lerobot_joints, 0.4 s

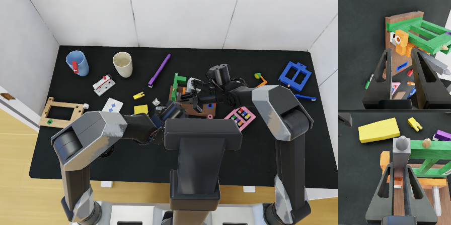R joints 29 122 -73 -9 39 -41, 379 6 129, 11 86 -51, 99 -13 0, 14. L joints -55 107 -60 6 37 -129, 309 72 142, 63 -3 -78, 78 -4 63, 27. Camera -30 40 968, 39 1 -92, 1 -100 -1
{"right_j1.pos": 29.3, "right_j2.pos": 121.9, "right_j3.pos": -73.3, "right_j4.pos": -9.3, "right_j5.pos": 39.1, "right_j6.pos": -40.9, "right_grip.pos": 14, "left_j1.pos": -54.5, "left_j2.pos": 106.6, "left_j3.pos": -59.6, "left_j4.pos": 6.5, "left_j5.pos": 37.0, "left_j6.pos": -129.0, "left_grip.pos": 28}

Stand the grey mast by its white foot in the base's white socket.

{"right_j1.pos": 29.0, "right_j2.pos": 122.6, "right_j3.pos": -74.6, "right_j4.pos": -8.6, "right_j5.pos": 39.3, "right_j6.pos": -41.2, "right_grip.pos": 0, "left_j1.pos": -55.0, "left_j2.pos": 106.3, "left_j3.pos": -59.0, "left_j4.pos": 6.1, "left_j5.pos": 37.8, "left_j6.pos": -129.3, "left_grip.pos": 29}
